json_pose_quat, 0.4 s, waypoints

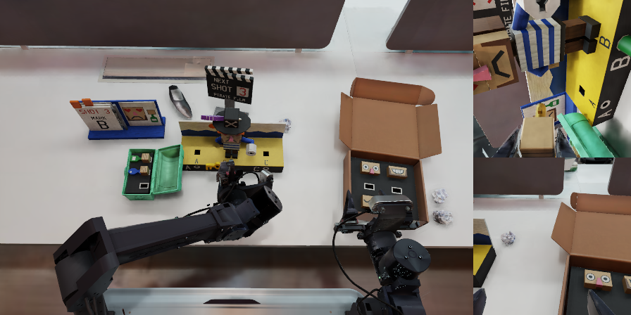R 255 -300 197, 98 3 -21, 3 -100 -2, 71. L 341 18 148, 89 22 -39, -40 0 -92, 20. Camera -2 -3 876, 46 -1 -89, 0 -100 1
{"right": {"position": [0.255, -0.300, 0.197], "rotation": [0.018, -0.778, -0.005, -0.628], "gripper": 0.071}, "left": {"position": [0.341, 0.018, 0.148], "rotation": [0.452, -0.630, 0.545, -0.317], "gripper": 0.020}}

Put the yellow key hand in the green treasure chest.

{"right": {"rotation": [0.017, -0.778, -0.004, -0.628], "gripper": 0.072}, "left": {"position": [0.336, 0.113, 0.161], "rotation": [0.304, -0.692, 0.636, -0.153], "gripper": 0.014}}
